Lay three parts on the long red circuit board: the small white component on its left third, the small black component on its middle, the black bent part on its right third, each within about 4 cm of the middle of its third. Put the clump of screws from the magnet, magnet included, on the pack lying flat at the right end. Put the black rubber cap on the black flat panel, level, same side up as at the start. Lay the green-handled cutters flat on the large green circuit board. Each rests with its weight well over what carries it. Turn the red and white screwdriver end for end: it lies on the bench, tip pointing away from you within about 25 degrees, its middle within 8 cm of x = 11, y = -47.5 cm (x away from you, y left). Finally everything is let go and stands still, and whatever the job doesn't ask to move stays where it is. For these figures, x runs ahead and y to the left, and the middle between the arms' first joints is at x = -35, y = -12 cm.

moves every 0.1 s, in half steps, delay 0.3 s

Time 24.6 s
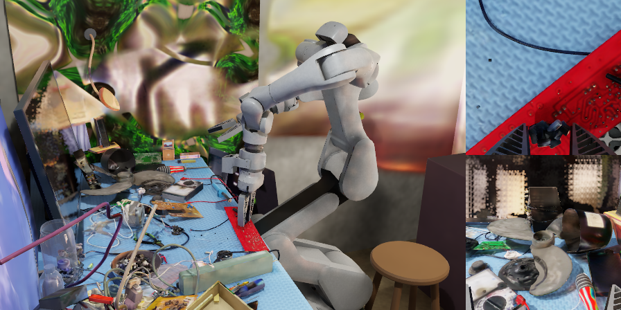C520 R479660747412537471469501595119e640618780 L509696635489599499543505590037e562553601

L501510498
L501506498
L499504496
L499504497
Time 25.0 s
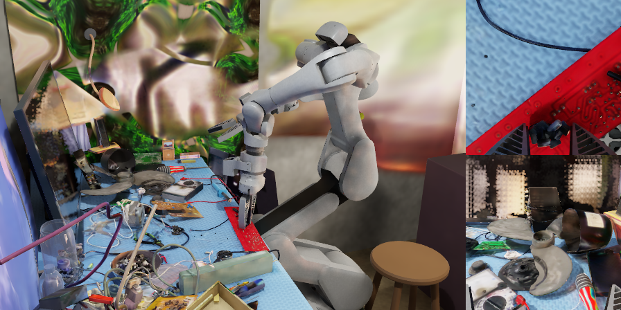C520 R479660747412537471469501595119e640618780 L510698635489599499543505590037e562555600

L499504497
L499504497
L499504497
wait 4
L501500498500500500518
L500500500500500500518
L500500500500500500517
L500500500500500500505
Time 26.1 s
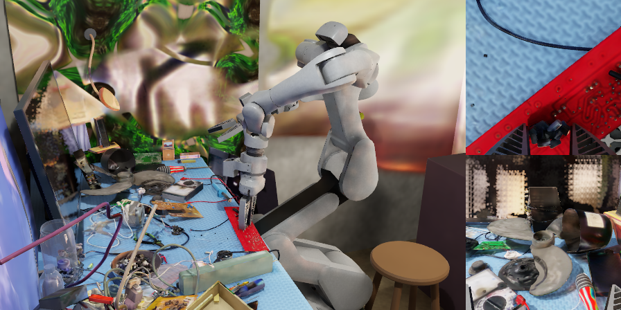C520 R479660747412537471469501595119e640618780 L510699635489599499543506590037e562555600

hold
hold
hold
L500480500
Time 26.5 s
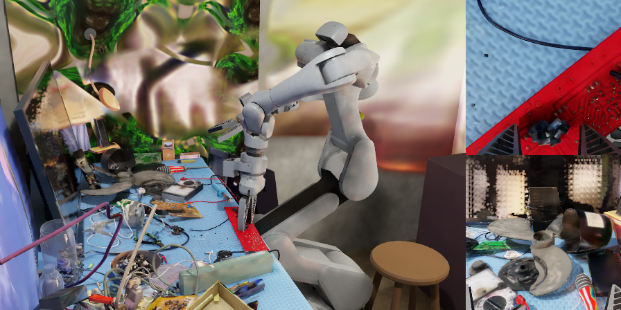C520 R479660747412537471469501595119e640618780 L510699635489599499543506590054e562555600

L499462497
L494458492
L489464488500498500500
L484472479
L480476474501498498500
L470484458501496496500
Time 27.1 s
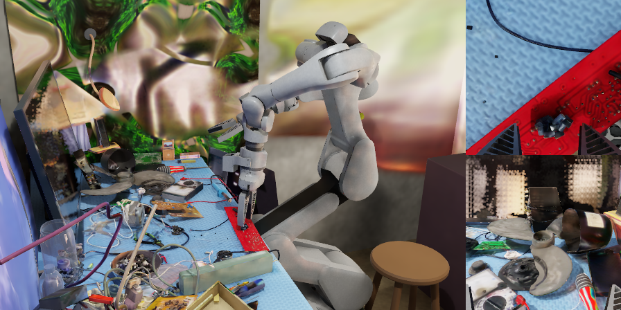C520 R479660747412537471469501595119e640618780 L509694634489599499543506590054e564552600

L463490449501494496500
L464494445499494496500
L468496446500494494500
L466496446500494494500
